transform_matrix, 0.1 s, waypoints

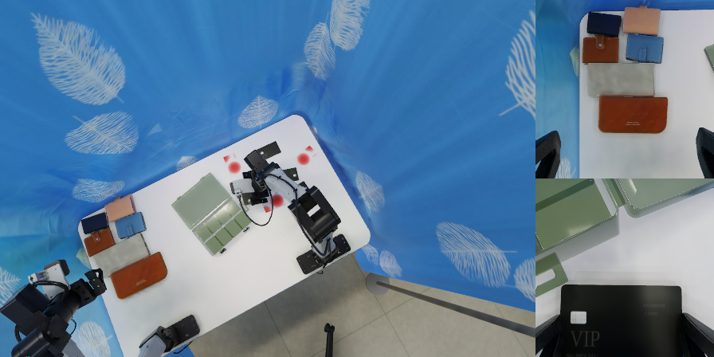R 336 -168 22, 6 46 -89, 98 -18 -3, 84. L 268 356 322, 48 0 -88, 1 -100 0, 98. Camera 106 -144 1192, 20 -9 -97, -46 -89 -1
right matrix: 0.175 0.982 0.063 0.336 0.869 -0.184 0.459 -0.168 0.463 -0.026 -0.886 0.022; gripper: 0.084
left matrix: 0.879 0.010 0.477 0.268 0.011 -1.000 0.002 0.356 0.477 0.003 -0.879 0.322; gripper: 0.098

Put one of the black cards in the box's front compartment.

right matrix: 0.167 0.982 0.092 0.344 0.865 -0.191 0.464 -0.166 0.473 0.002 -0.881 0.035; gripper: 0.081
left matrix: 0.879 0.010 0.477 0.268 0.010 -1.000 0.002 0.356 0.477 0.003 -0.879 0.322
